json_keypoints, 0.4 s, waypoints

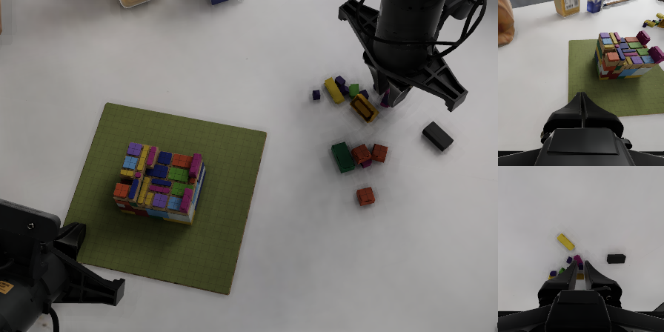R 337 -246 27, -6 -2 -100, -91 -42 6, 13. L 271 133 13, 62 -40 -68, -54 -84 0, 0. Camera 8 -3 688, 39 -9 -92, -27 -96 -2
{"right": {"points": [344.2, -244.0, 146.8, 351.7, -239.1, 26.1, 322.2, -252.7, 28.1]}, "left": {"points": [196.2, 180.1, 94.6, 265.2, 124.1, 13.4, 275.9, 141.0, 13.3]}}

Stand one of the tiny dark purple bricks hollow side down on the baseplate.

{"right": {"points": [342.5, -242.9, 141.3, 344.4, -241.6, 20.9, 326.4, -250.3, 22.2]}, "left": {"points": [195.4, 180.5, 92.7, 262.2, 126.0, 8.7, 272.9, 142.8, 8.6]}}
